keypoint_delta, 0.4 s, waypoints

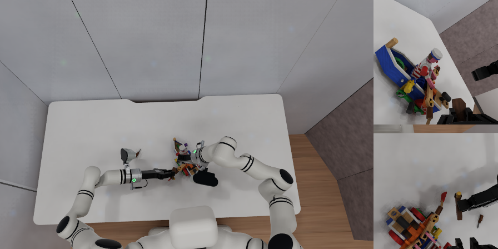R -22 1172 267, -46 88 11, -88 -47 10, 16. L -67 1223 227, 90 41 14, 43 -79 -43, 20. Camera 1350, 0 94 34, 100 0 0

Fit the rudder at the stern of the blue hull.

R500500500496498500504502499 L501501499496506509511481492
